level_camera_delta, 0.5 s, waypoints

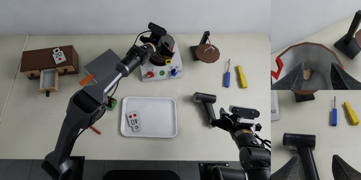R 333 678 210, 11 62 78, 99 0 -14, 45. L 107 667 539, 51 51 69, 81 -2 -59, 39. Camera 855, -3 91 41, 100 3 0

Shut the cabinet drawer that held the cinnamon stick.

R500500500500500500501 L501495501502501500501
